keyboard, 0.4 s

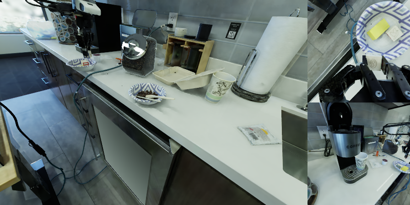R -321 180 661, -12 99 -4, -1 4 100, 32. Camera 282, 5 56 82, 100 -10 0

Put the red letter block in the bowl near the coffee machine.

> a12 f12 w12 e2 x32
